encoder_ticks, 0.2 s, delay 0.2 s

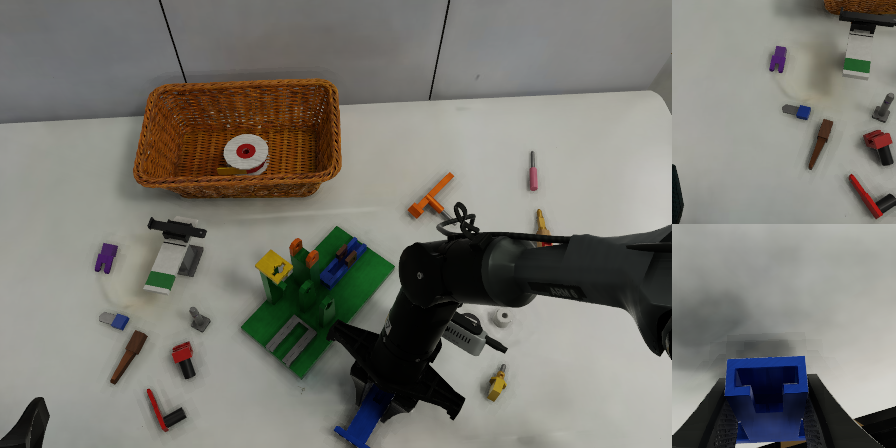R joints 45 106 -48 33 45 55, 144 -46 30, -31 26 -92, -62 -79 -2, 28. L joints -4 1 -26 4 64 -4, 110 302 236, 83 -1 -55, -2 -100 -2, 100. Camera -1 15 684, 52 -4 -85, -9 -100 0
2556,3249,1497,2427,2559,2672,28,2006,2058,1747,2090,2773,2002,100

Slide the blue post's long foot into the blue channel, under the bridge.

2535,3167,1475,2279,2512,2630,0,2006,2058,1747,2090,2773,2002,100
